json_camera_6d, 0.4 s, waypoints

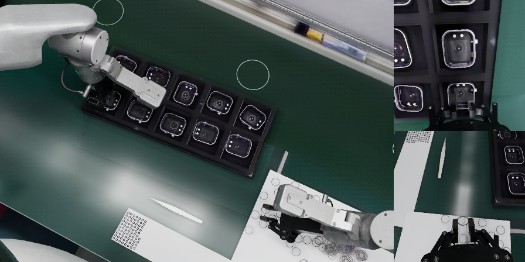R 142 162 871, -67 0 75, 29 -92 26, 16. L -197 -76 977, 0 29 96, -37 89 -27, 17. Camera 953, 0 -28 -96
{"right": {"position": [0.142, 0.162, 0.871], "rotation": [-0.687, -0.390, -0.613, 0.289, -0.921, 0.262], "gripper": 0.016}, "left": {"position": [-0.197, -0.076, 0.977], "rotation": [0.930, 0.351, -0.108, -0.367, 0.891, -0.269], "gripper": 0.017}}

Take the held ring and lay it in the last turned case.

{"right": {"position": [0.142, 0.162, 0.873], "rotation": [-0.681, -0.391, -0.619, 0.287, -0.920, 0.265], "gripper": 0.012}, "left": {"position": [-0.162, -0.059, 0.927], "rotation": [0.806, 0.521, -0.282, -0.580, 0.791, -0.197], "gripper": 0.010}}
